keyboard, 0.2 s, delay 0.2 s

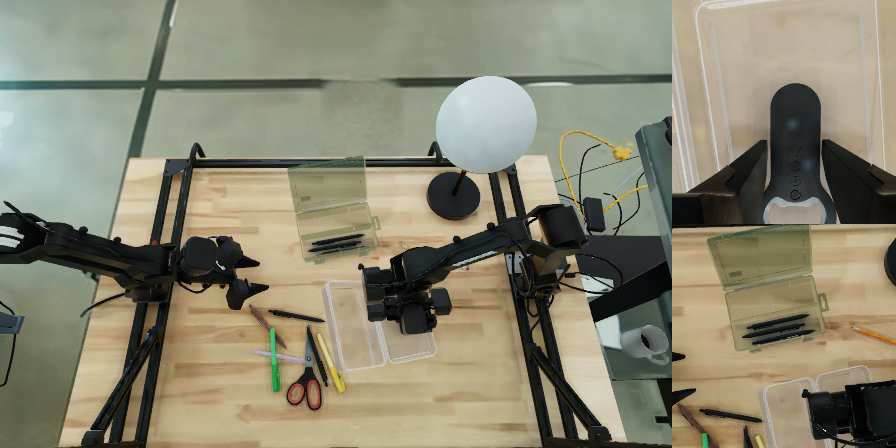R 165 979 224, 3 97 -24, -100 1 -9, 29. L -187 959 322, 81 57 12, -39 38 84, 80. Camera 1005, 0 90 43, 100 0 0

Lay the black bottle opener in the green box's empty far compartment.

R> r16 x29
